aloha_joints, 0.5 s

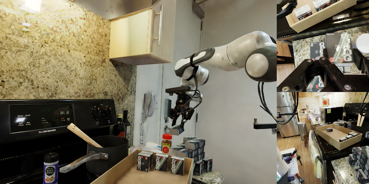R joints -24 29 -24 -76 34 82 66, 538 -318 167, 5 50 -86, 93 -34 -15, 48. Camera 330 532 325, 46 -89 0, -89 -46 5
[-0.414, 0.500, -0.413, -1.331, 0.588, 1.439, 1.145, 0.54]

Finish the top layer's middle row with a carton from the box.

[-0.559, 0.729, -0.383, -1.039, 0.686, 1.253, 1.145, 0.41]
